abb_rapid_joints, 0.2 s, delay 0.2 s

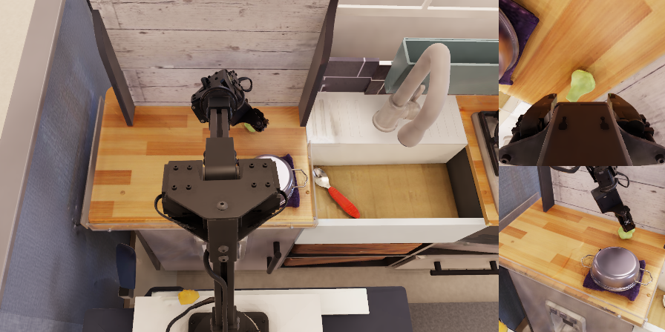R joints 2 23 12 -28 44 -110, 386 -42 194, 25 -33 -91, 77 64 -3, 49. Camera 0 -3 838, 40 -5 -91, -2 -100 5
MoveAbsJ [2.2,22.6,12.2,-28.2,44.0,-109.8], vmax, fine, tool0;
g_MoveTo 49.0;

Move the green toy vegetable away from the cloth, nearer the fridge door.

MoveAbsJ [1.5,22.8,12.0,-27.8,43.5,-110.7], vmax, fine, tool0;
g_MoveTo 50.1;
